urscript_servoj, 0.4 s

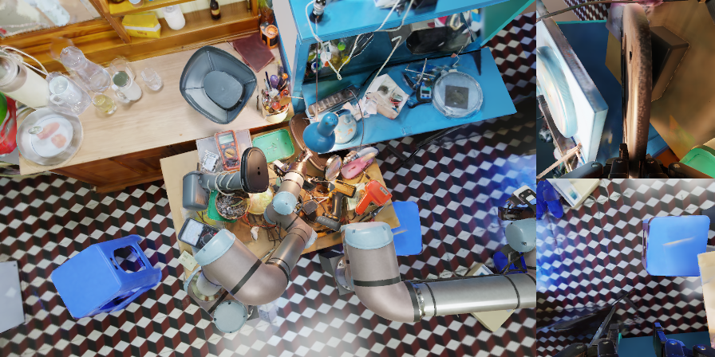R joints -7 -102 93 -89 -78 -85, 133 -716 400, 20 -16 -97, 20 97 -12, 37. L joints 33 -63 121 -205 -73 -81, 546 -178 168, 70 -51 -51, -20 55 -81, 10. Camera 258 53 1395, 17 -4 -98, -25 -97 0
servoj([-0.1275, -1.7768, 1.6281, -1.5592, -1.3589, -1.4799]) # right
rq_move(146) # right
servoj([0.5846, -1.1065, 2.1163, -3.5796, -1.2752, -1.4144]) # left
rq_move(225) # left

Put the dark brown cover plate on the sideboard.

rq_move(143) # right
servoj([0.3924, -1.2396, 2.3034, -3.5992, -0.9190, -1.5250]) # left
rq_move(255) # left
